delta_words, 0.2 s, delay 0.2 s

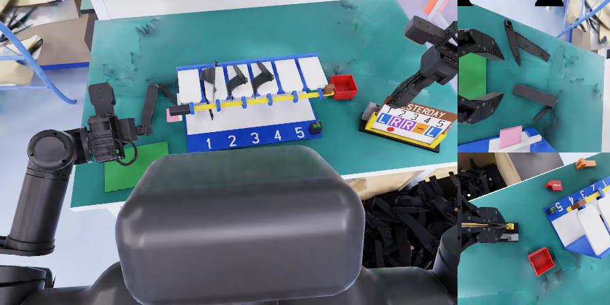R 443 651 527, -28 96 0, 34 10 93, 4. L -277 735 481, -11 85 52, 98 1 20, 71. Camera 775, 0 87 50, 100 0 0

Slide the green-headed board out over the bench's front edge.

R right 1 tipaway 0 close 4 L down 18 near 1 tipaway 0 close 1
